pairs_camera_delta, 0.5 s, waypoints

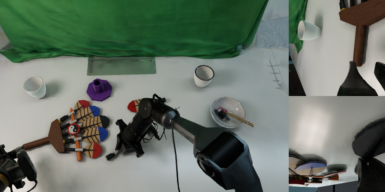R -82 185 825, -48 69 54, 54 72 -43, 10. L -393 189 766, -1 -32 95, 28 91 31, 34. Camera 824, 2 -51 -86

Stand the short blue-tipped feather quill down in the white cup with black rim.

R: position x=+4 y=-18 z=-19 rotation rx=+1.7 ry=-0.1 rz=-0.2 grip=-10 | L: position x=+0 y=+0 z=+0 rotation rx=-0.1 ry=+0.0 rz=+0.1 grip=+1
